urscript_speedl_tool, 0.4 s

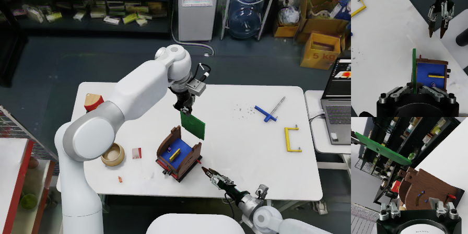R 106 1151 361, -65 27 71, 52 84 16, 62. L 32 988 520, 15 99 -8, -61 3 -79, 6. Camera 1338, -2 89 46, 100 2 0

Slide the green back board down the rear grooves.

speedl(in_tool([-0.031, -0.009, 0.018, -0.05, 0.05, 0.01]), a=5) # right
rq_move(76) # right
speedl(in_tool([-0.019, -0.001, 0.027, -0.05, -0.04, 0.11]), a=5) # left
rq_move(255) # left
